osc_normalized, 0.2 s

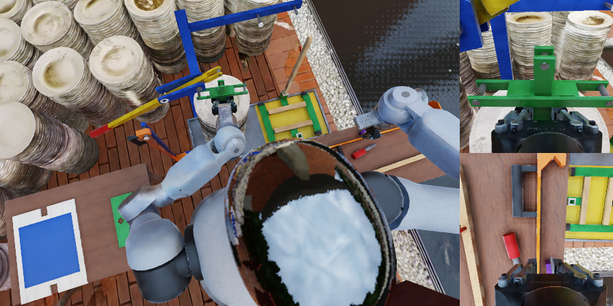R 192 -500 560, 0 -18 -98, 100 0 0, 23. L 496 -41 545, 81 -13 -57, -15 -99 0, 28. Camera 50 58 1474, 22 -6 -97, -28 -96 0

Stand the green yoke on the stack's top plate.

[0.000, 0.000, 0.000, 0.000, 0.000, 0.000, 0.58, -0.005, 0.003, -0.027, 0.000, 0.000, 0.000, 1.00]
